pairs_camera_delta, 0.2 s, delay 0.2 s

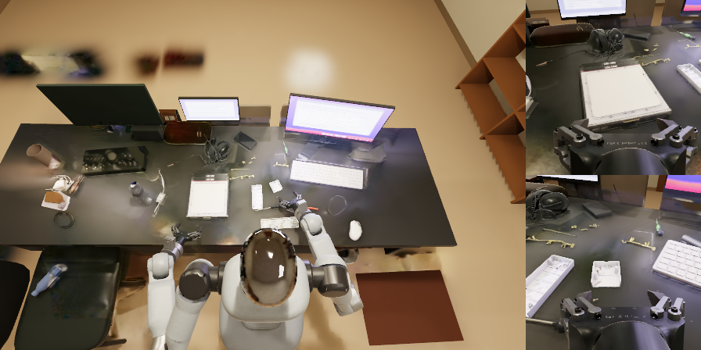R 132 110 1476, -32 -42 85, 92 -33 19, 86. L -353 243 1300, 18 -42 89, 98 20 -10, 102. Camera 1413, 2 -46 -89

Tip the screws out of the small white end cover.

R: position x=-18 y=-11 z=+18 rotation rx=+0.0 ry=-0.2 rz=-0.4 grip=-1
